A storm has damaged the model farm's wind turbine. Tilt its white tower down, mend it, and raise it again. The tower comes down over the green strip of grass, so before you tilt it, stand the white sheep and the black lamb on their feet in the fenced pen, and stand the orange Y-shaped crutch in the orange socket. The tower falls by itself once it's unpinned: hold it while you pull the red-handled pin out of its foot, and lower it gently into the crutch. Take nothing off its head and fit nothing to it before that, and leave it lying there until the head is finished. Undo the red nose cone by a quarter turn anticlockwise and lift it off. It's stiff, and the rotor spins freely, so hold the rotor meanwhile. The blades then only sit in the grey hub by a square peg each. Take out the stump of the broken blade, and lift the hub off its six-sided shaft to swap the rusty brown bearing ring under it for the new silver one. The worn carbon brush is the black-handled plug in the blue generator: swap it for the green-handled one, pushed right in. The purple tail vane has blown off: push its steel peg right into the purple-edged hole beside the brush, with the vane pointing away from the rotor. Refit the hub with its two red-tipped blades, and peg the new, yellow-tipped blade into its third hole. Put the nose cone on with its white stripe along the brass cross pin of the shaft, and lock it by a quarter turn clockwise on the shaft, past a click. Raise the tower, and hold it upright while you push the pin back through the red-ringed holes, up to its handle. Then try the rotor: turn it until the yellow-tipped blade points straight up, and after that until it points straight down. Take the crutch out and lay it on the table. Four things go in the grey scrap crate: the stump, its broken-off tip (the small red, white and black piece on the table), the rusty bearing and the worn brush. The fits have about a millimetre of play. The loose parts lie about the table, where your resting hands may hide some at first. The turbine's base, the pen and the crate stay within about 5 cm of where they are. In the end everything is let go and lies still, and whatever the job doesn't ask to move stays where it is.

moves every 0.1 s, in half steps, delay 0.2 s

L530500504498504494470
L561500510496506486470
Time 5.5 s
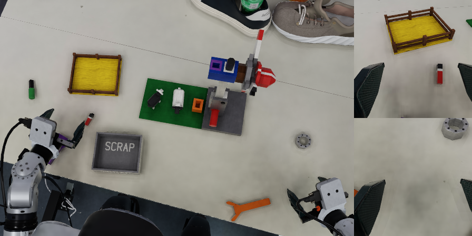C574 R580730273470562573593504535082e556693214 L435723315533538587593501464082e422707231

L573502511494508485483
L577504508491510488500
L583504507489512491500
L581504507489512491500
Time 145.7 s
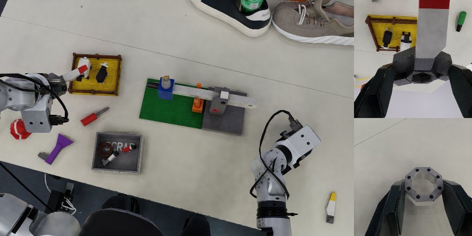C574 R586729303573548549556500417036e551698236 L433695323499591541400499500056e416648266

R483466529500488508490
R464436559500474516490
R441422572499462519490
R425430568499460519490
R420438557498462515490
R418442549499464511490
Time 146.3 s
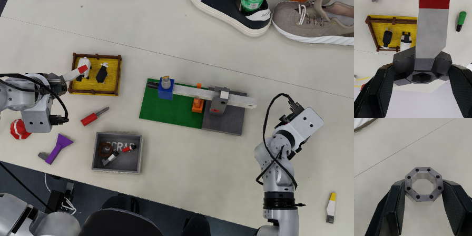C574 R580717313561552559567506426036e553693240 L433695323499591541400499500056e416648266

R414446542498464507490
R409448539500464506490
R409458531499468504490
R413466524499470502490
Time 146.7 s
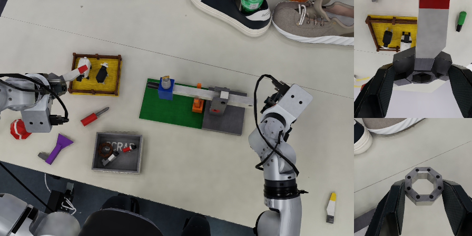C574 R566706322544555571581511442036e552687247 L433695323499591541400499500056e416648266

R424470518498474501490
R426472518500476500490e475500530
R421474515499476498490e471504531
R421468515501476498490
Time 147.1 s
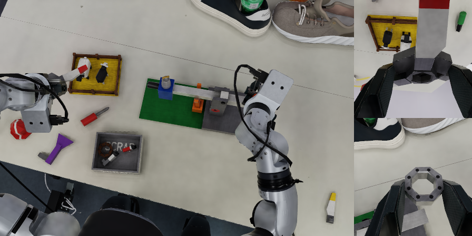C574 R552699327530556577589512456036e550684252 L433695323499591541400499500056e416648266

R453470511503484495490
R442478507503482497490
R427480507501478498490
R411474508503474495490
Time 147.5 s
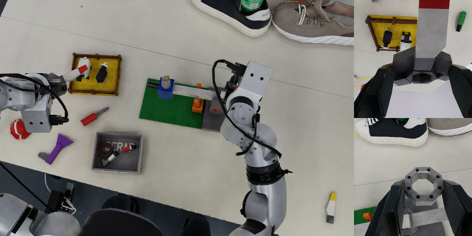C574 R541694329522555581594511467036e546684256 L433695323499591541400499500056e416648266

R437484505501482496490e469504523
R436488503501482496490e465508522
R433482504503482495490
R426476503504480491490
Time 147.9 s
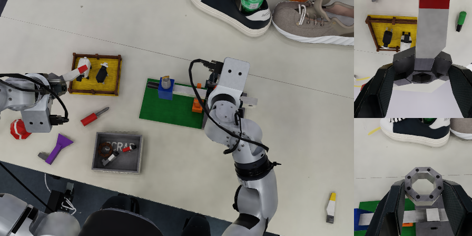C574 R528691330512554584597510480036e542683260 L433695323499591541400499500056e416648266

R440482502504484493490
R435490499502482493490
R425492498502480493490
R413488499504478491490
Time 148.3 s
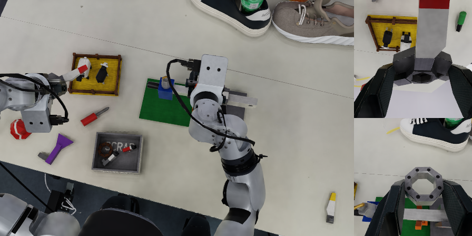C574 R517687331505551586599507490036e536683263 L433695323499591541400499500056e416648266

R435492499504484491490e462500514
R446500498504486491490e465506509
R456504497502488493490
R458506499502490493490
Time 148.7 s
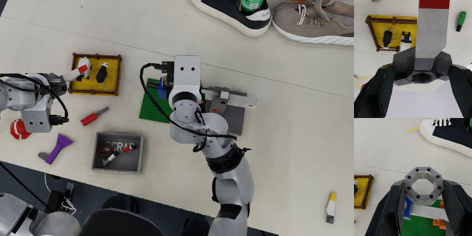C574 R504686330497550587600504501036e531683265 L433695323499591541400499500056e416648266

R460506498503490495490
R462504498503492495490
R473502499503494495490
R481506499501496498490
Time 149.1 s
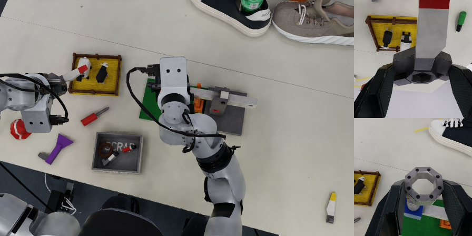C574 R499687330494549587600501506036e528684266 L433695323499591541400499500056e416648266

R490512501
R489516499
R491520498
R491518498
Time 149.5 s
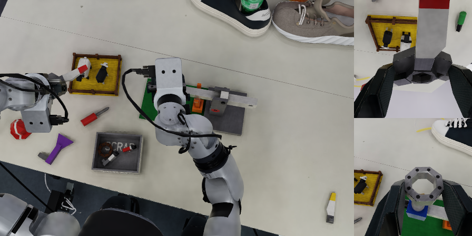C574 R497688330493548587600501507036e527684266 L433695323499591541400499500056e416648266

R491512498
R491506498
R491504498
R491502498
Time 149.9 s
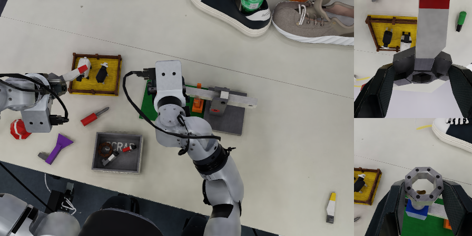C574 R497690330493549587600501507036e527686266 L433695323499591541400499500056e416648266

R491502498
R491502498
R494502500
R496500499
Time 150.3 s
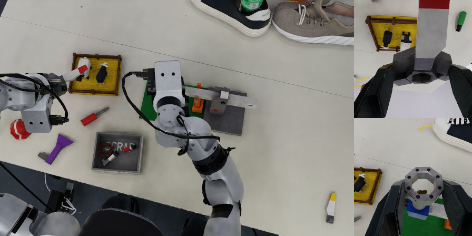C574 R496691330493548587600500508036e527686266 L433695323499591541400499500056e416648266

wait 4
R500506500
R500512500
R502514499
R502514499
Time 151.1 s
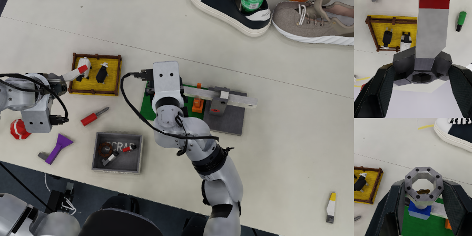C574 R496691330492548587600500509036e527686265 L433695323499591541400499500056e416648266

R502516499499500498490
R504514501
R502514501
R504514501
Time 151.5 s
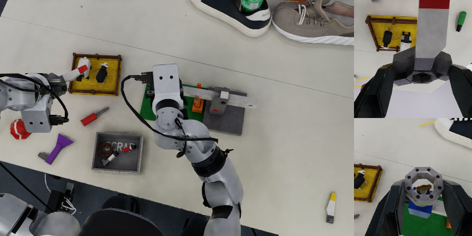C574 R495694330492549587600500509036e527688265 L433695323499591541400499500056e416648266

R502514501
R502514501
R502516501
R502514501
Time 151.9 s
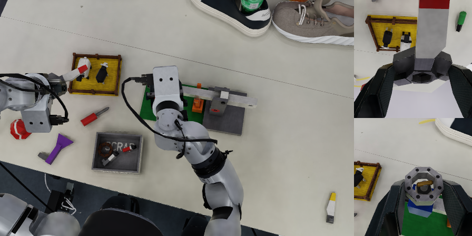C574 R496696330492549587600499509036e527689264 L433695323499591541400499500056e416648266

R502514501
R502516499
R502514499
R502514499
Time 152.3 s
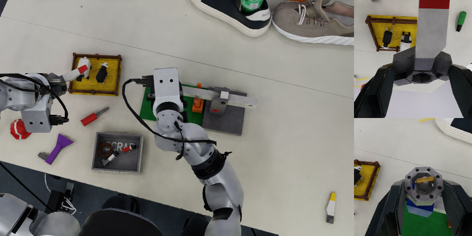C574 R496699330493549587600499509036e528690263 L433695323499591541400499500056e416648266

R502516501
R501514502
R501512502
R502512499
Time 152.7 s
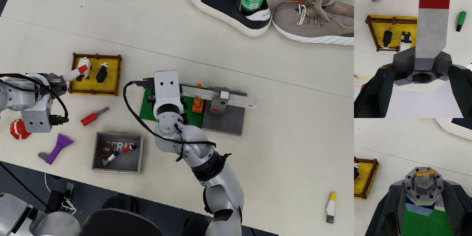C574 R496701330493549587600499509036e528692262 L433695323499591541400499500056e416648266

R502516499
R502518499
R502520499
R502522499498500499490
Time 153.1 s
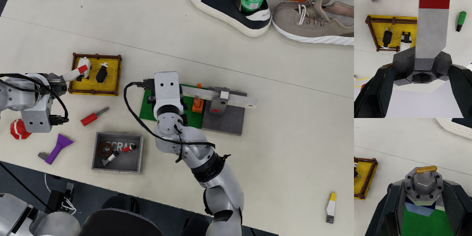C574 R496703330493548587600500509036e528693262 L433695323499591541400499500056e416648266

R499520498
R501520498494500500490
R503524495491498498490
R502526493491498498490
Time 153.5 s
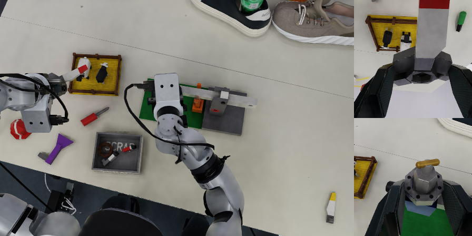C574 R496705330493548587600499508036e528694261 L433695323499591541400499500056e416648266

R500500500500500500490
hold
hold
hold
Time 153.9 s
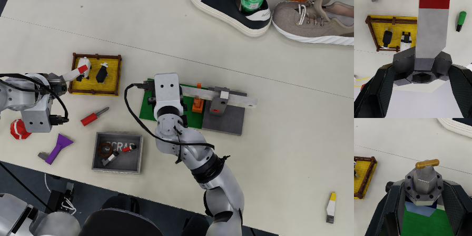C574 R496705330493548587600499509036e528694261 L433695323499591541400499500056e416648266

R499504498498500501519
R499504498498500501519
R500502500500500500513
hold
hold
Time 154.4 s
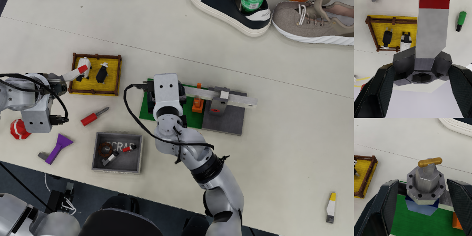C574 R495705330492548587600499509053e528694261 L433695323499591541400499500056e416648266

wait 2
R502492493
R504486484
R501474473 L530496502500496500490
R499468467 L559492505500492500490
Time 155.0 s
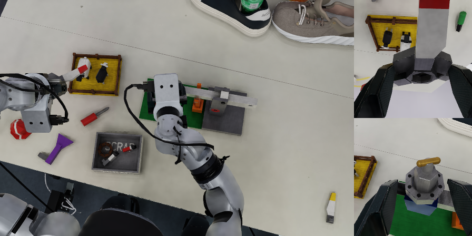C574 R496705330493548587600499508054e528694261 L433695323499591541400499500056e417647266

R499466465 L582490505499488498490
R498478476 L554494502498490499490
R511484472501496502500 L552494502499490496490
R525488462502494501500 L561492502499488498490
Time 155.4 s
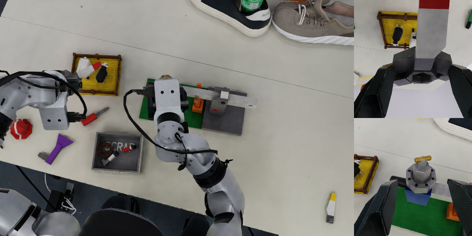C574 R496700325493548588600499508054e529694260 L442694324496591541400497497056e420645269

R533484452505492503500 L580490503499488496490
R516484467505494503500 L552492502499490496490
R524490467502494501500 L551490505499488496490
R541500460502494501500 L562488506499488496490
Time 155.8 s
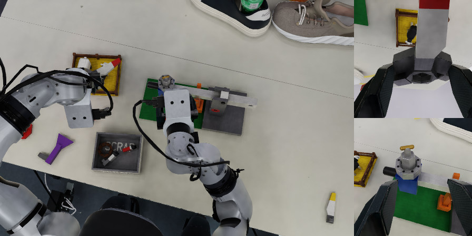C574 R502698319492546588600499509054e534696257 L454693325494591541400496493056e427642273

R557504449504494501500 L579486508501486496490
R532496464505494503500 L550486507501488496490
R530494465505492503500 L548486508501488496490
R539498460502494501500 L558484509501486496490
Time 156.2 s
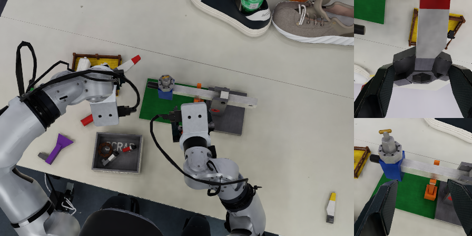C574 R510698312491545589599499510054e541699250 L465692326492591540401496489056e436640277

R557502449502496501500 L577484510501486496490
R530496467503494503500 L548484510501488496490
R534496466502494501500 L544482511503486495490
R543500461502494501500 L555482512503486495490
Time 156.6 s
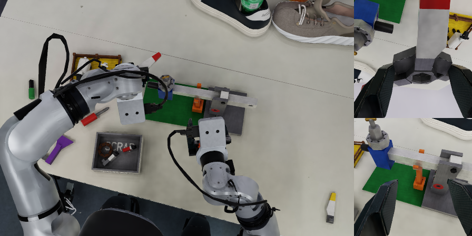C574 R518699305489544589599499512054e547700241 L477691326489591539401495484056e446640280

R561504450 L575480511501486496490
R539496469 L544480511501486496490
R544494470506498498500 L533486514503486495490
R552500461506498500500e512494420 L535494513503488497490
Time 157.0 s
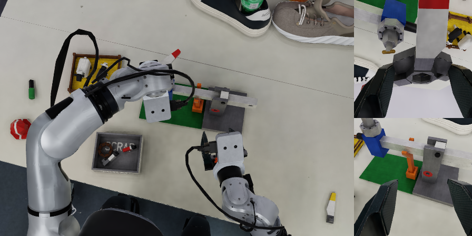C574 R526699298486543589599500515054e551700230 L488690327487591539402495480056e457642281

R570504452e511490402 L549500512503488495490
R570494454508498498500 L526500514503490495490
R567490455508498500500 L504504514503492495490
R569494456508500498500 L491508511504494499490
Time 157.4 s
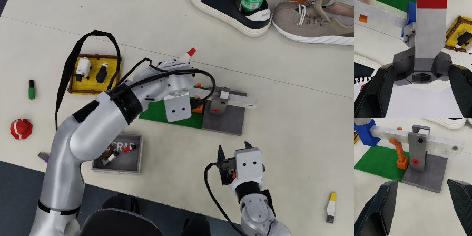C574 R534701290484542589599502517054e553699216 L497691328486591538403496475056e466646281

R548492472507500496500 L492504508e503490495
R544494478507500496500 L488498509e502488493
R539498477504498499500 L490492509
R539502475 L490492509
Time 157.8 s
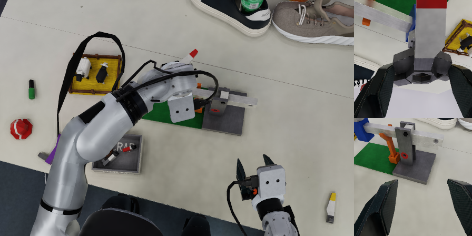C574 R543700284482539591598501519054e551698204 L497694328486591538404496474056e468647281

R534500480504500499500 L490488509
R526500483e495482472 L492488508
R525502485e498484476 L494490508
R521500486500500500500 L495494505
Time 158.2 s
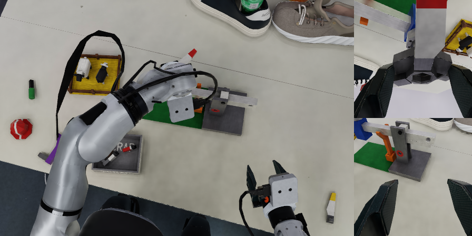C574 R548700280481536591598501520054e549696199 L497694328486591538404496473056e468647281

R520500488 L497494505
R521504486500500500500
R519504487
R516504490
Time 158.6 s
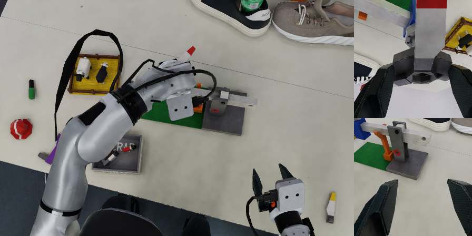C574 R551700278480535592598501521054e549694196 L496693329486591539404497472056e468646281

R511502493
R507504494
R507504494
R505504495
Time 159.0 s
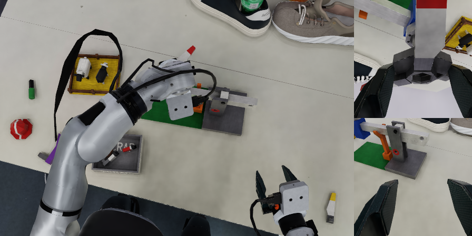C574 R552700278480534592598500522054e548694195 L496693329486591539404497472056e468646281

R505504497
R503504497
R503504497
hold
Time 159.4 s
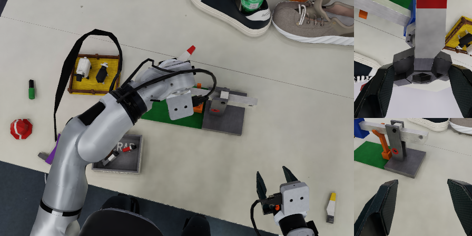C574 R553700277480535592598500521054e548694195 L496693329486591539404497472056e468646281

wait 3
L500508500498498499490
L501512502495494495490
L501516502493494496490
L502518499493496498490
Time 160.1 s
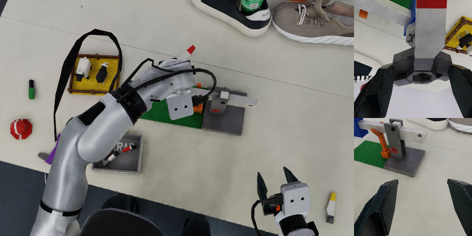C574 R553701277481535592598501520054e548694195 L496693329486591539404498472056e468647281

L503518497
L503516497
L501518498
L501522498
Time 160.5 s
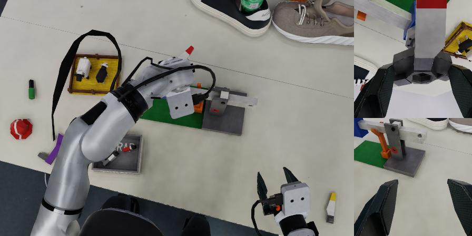C574 R553701277481535592598501520054e548694195 L496695330486592536405498469056e468649282

L499518498
L498516501
L498514501
L498518501
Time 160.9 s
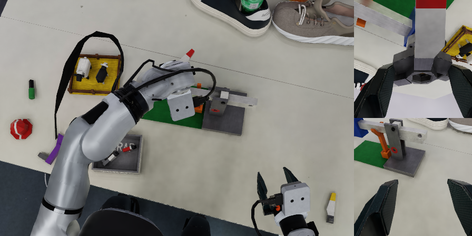C574 R553701277481535592598501520054e548694195 L497698329487593535405498469056e468649282

L498522501
L500520500
L499522498
L501522498
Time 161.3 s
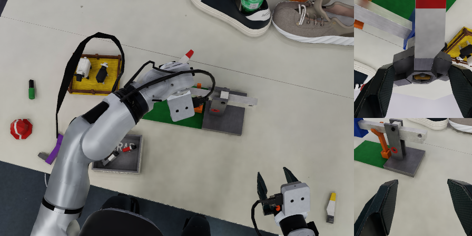C574 R553701277481535592598501520054e548694195 L496700329487593535405498468056e468650282

L501520498
L500520494498504501490
L502520491496504501490
L501522489494504502490
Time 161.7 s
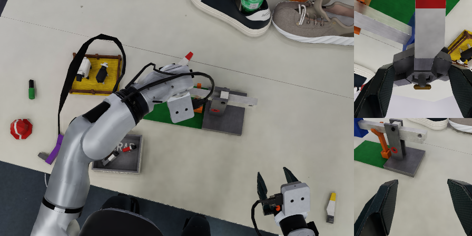C574 R553701277481535592598501520054e548694195 L496702329487593535405499468056e468650282

L503524487493504504490
L502530485491504505490
L502532483490504503490
L500500500500500500490
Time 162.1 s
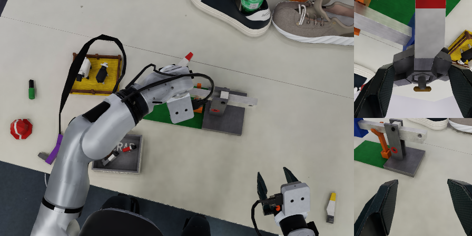C574 R553701277481535592598501520054e548694195 L496702329487593536405499468056e468650282

hold
hold
hold
L501504498498500501519
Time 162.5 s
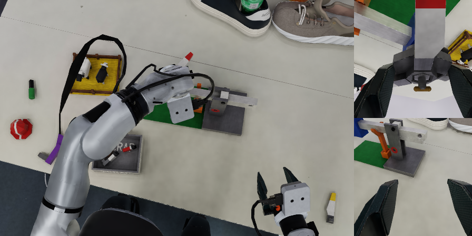C574 R553701277481535592598501520054e548694195 L496702329487593536405498468056e468650282

L501504498498500501519
L501502498500500500513
hold
hold
